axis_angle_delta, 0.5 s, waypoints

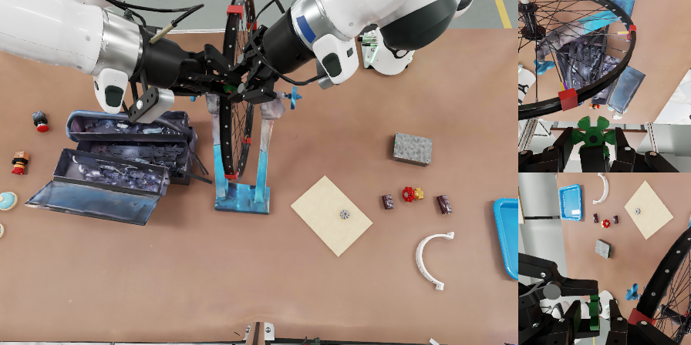R 504 -39 581, -16 72 -67, 0 -68 -73, 35. L 503 -26 578, 1 -66 -75, 100 3 -1, 48. Camera 842 25 1062, -33 -2 -94, 0 100 -1

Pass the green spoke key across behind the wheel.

right position: 0.2 0.0 -0.1; rotation: -0.85 -0.48 -0.23 0.5; gripper: 3.4
left position: 0.1 -0.2 0.0; rotation: -0.52 -0.84 -0.17 0.3; gripper: 0.7
